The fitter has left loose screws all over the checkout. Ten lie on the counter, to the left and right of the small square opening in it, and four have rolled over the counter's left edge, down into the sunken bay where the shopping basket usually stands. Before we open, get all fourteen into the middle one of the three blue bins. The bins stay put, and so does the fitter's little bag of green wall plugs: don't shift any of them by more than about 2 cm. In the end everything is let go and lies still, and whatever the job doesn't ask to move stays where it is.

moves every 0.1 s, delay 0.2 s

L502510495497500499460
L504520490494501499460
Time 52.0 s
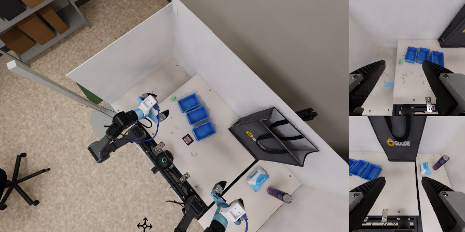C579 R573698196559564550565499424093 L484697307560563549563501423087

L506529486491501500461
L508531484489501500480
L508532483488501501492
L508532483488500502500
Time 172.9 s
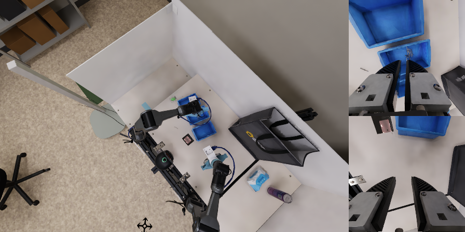C579 R561749231506599514588488546040 L536754306517598507597482519024

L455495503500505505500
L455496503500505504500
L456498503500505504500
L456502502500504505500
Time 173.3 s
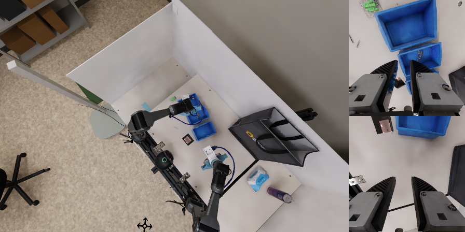C579 R561749231506599514588488546040 L523753306512599506598487515029

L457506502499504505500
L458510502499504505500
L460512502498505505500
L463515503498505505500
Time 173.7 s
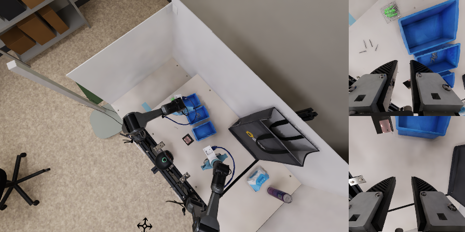C579 R561749231506599514588488546040 L507756307505600504599494511029

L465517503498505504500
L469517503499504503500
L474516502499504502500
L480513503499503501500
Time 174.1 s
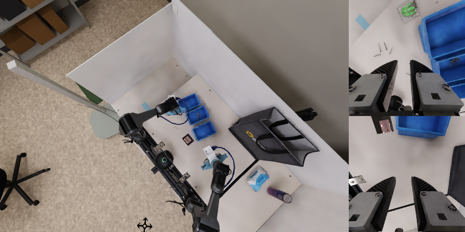C579 R561749231506599514588488546040 L495763307499600501600501507029

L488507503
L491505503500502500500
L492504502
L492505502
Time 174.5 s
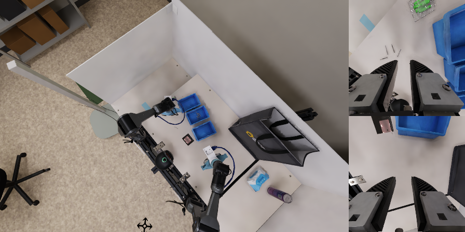C579 R561749231506599514588488546040 L491767307497600500600503505029

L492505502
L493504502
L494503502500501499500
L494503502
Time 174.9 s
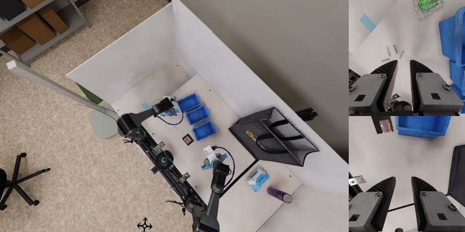C579 R561749231506599514588488546040 L488769307497600499600503504029

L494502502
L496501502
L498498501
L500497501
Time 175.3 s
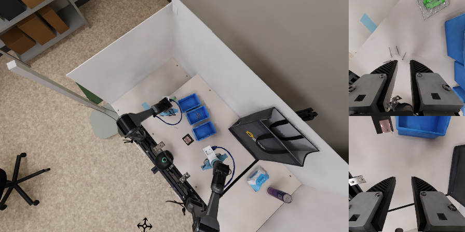C579 R561749231506599514588488546040 L486771307496600499600504503029

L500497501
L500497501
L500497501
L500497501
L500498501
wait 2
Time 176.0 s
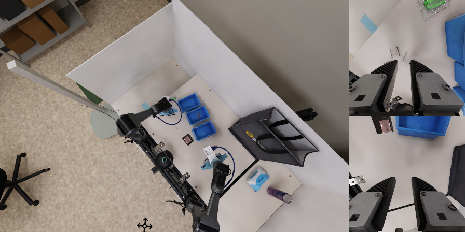C579 R561749231506599514588488546040 L486770307497600499600503503029

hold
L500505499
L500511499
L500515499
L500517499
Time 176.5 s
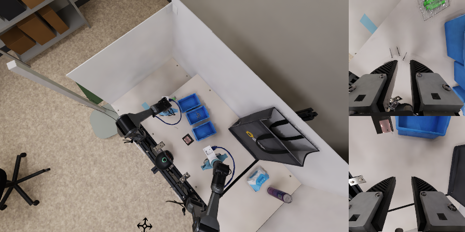C579 R561749231506599514588488546040 L486771307498600500600502503029

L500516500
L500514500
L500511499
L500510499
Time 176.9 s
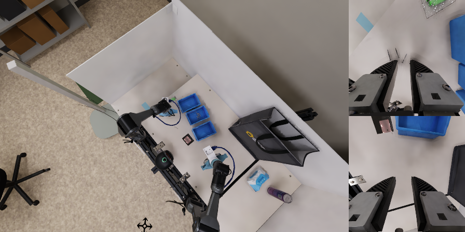C579 R561749231506599514588488546040 L486775307499600500600501503029

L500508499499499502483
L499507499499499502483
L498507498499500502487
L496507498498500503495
